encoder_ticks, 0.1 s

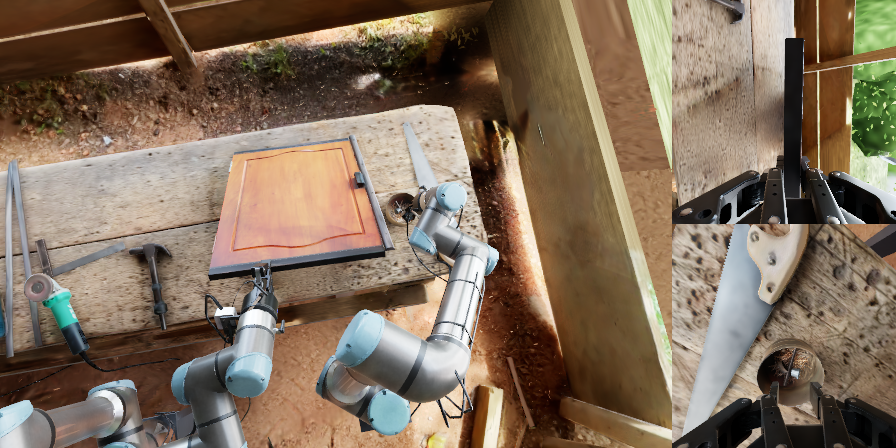R joints 51 -73 106 -128 -76 -71, 574 -565 113, 22 14 -97, -55 84 0, 40. L joints 9 -90 90 -108 -45 21, 403 -124 451, 73 -11 -67, 67 -3 74, 20. Camera 227 -255 1457, 24 -4 -97, -18 -98 0
2632,1221,3253,592,1186,1240,40,2151,1019,3071,824,1536,2289,20

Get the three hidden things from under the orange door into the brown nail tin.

2612,1200,3239,628,1188,1220,40,2122,998,3124,801,1564,2266,0
